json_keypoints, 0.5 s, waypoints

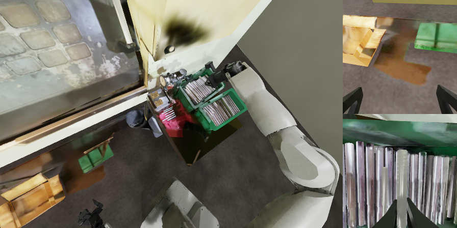R 599 -763 176, 31 -3 -95, -8 -100 0, 12. L 606 300 -295, 80 11 -59, 2 -99 -16, 89. Base. Head -50 31. Camera 573 -215 788, 7 -35 -93, -72 -66 20
{"right": {"points": [561.9, -759.9, 289.5, 600.8, -747.4, 175.6, 598.1, -779.0, 175.6]}, "left": {"points": [509.5, 286.0, -224.5, 607.2, 245.9, -303.4, 604.5, 353.5, -286.1]}, "base": [0.0, 0.0, 0.000], "head": [-0.876, 0.549]}

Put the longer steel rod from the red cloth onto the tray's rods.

{"right": {"points": [561.4, -775.5, 249.5, 597.8, -768.7, 134.9, 595.7, -788.6, 134.8]}}
